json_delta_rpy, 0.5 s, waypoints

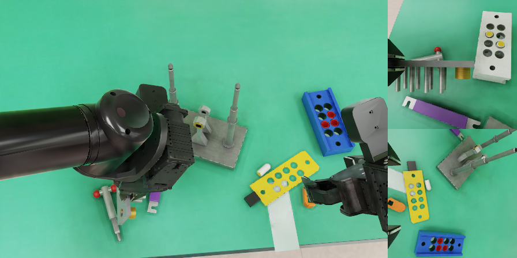R 404 -178 180, 53 22 -82, 37 -93 0, 75. L 419 159 95, -3 41 -91, 6 -91 -41, 8. Camera 150 52 831, 47 -2 -88, -5 -100 0

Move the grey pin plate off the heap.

{"left": {"position": {"x": -26.6, "y": 150.5, "z": 0.8}, "rotation": {"roll": -0.4, "pitch": -0.9, "yaw": -26.7}, "grip": 0.00}}
